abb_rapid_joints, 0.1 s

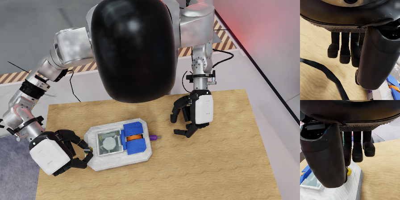R joints -21 -44 -48 16 -12 -60 50, 182 -204 261, -19 55 -81, 91 40 5, 18, tips 4 94 210, -9 160 199, -14 78 131, -32 80 122, -51 87 115. L joints 16 18 4 -31 30 -11 5, 130 108 252, 10 -86 -50, -99 -10 -1, 22, tips -58 -100 196, -70 -166 185, -50 -79 119, -66 -79 108, -83 -84 96. Camera 295 -6 895, -39 5 -92, 13 99 0
T_ROB_R: MoveAbsJ [-20.7,-43.7,-47.9,15.5,-11.5,-59.8,50.3], vmax, fine, tool0;
T_ROB_R: g_MoveTo 18.1;
T_ROB_R: Set_thumb [4.1,94.2,209.6];
T_ROB_R: Set_index [-9.4,159.5,198.7];
T_ROB_R: Set_middle [-14.3,78.2,130.9];
T_ROB_R: Set_ring [-31.8,79.7,122.2];
T_ROB_R: Set_little [-51.4,87.3,115.3];
T_ROB_L: MoveAbsJ [15.9,18.1,3.6,-31.1,30.3,-10.9,5.4], vmax, fine, tool0;
T_ROB_L: g_MoveTo 22.5;
T_ROB_L: Set_thumb [-57.8,-99.6,195.7];
T_ROB_L: Set_index [-70.2,-166.2,185.3];
T_ROB_L: Set_middle [-49.6,-79.1,118.9];
T_ROB_L: Set_ring [-65.7,-78.6,108.2];
T_ROB_L: Set_little [-83.4,-83.6,96.0];

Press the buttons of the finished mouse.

T_ROB_R: MoveAbsJ [-20.5,-45.5,-48.6,18.3,-10.8,-60.9,50.6], vmax, fine, tool0;
T_ROB_R: g_MoveTo 0.0;
T_ROB_R: Set_thumb [4.1,93.5,209.5];
T_ROB_R: Set_index [-9.4,159.8,198.7];
T_ROB_R: Set_middle [-14.2,78.1,130.7];
T_ROB_R: Set_ring [-31.7,79.7,121.9];
T_ROB_L: g_MoveTo 30.0;
T_ROB_L: Set_index [-70.1,-165.8,185.3];
T_ROB_L: Set_ring [-65.6,-78.6,108.0];
T_ROB_L: Set_little [-83.3,-83.6,95.9];
